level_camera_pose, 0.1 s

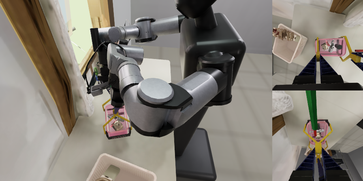R -108 579 542, 8 93 -37, 98 -1 18, 22. L -89 571 427, -23 96 -17, -18 13 97, 12. Camera 828, 1 71 70, 100 -1 0
R473645386508593463598499518022 L478643357477596483482513597012

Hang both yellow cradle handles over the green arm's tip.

R471644385507592463598500520000 L476643356477596482481513597000
